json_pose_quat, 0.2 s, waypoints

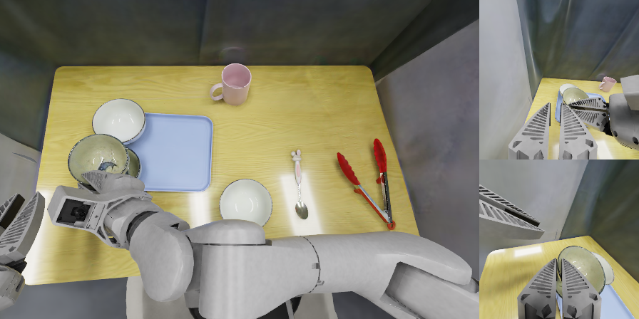R 378 370 131, 44 68 -58, 89 -39 22, 11. L 331 425 200, 86 1 -51, 4 -100 3, 25. Camera 262 101 619, 29 -10 -95, -7 -99 8
{"right": {"position": [0.378, 0.370, 0.131], "rotation": [0.160, -0.717, -0.528, -0.427], "gripper": 0.011}, "left": {"position": [0.331, 0.425, 0.200], "rotation": [0.005, 0.868, 0.023, 0.496], "gripper": 0.025}}

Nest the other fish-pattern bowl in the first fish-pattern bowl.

{"right": {"position": [0.378, 0.370, 0.124], "rotation": [0.156, -0.725, -0.531, -0.409], "gripper": 0.000}, "left": {"rotation": [0.006, 0.868, 0.024, 0.496], "gripper": 0.026}}
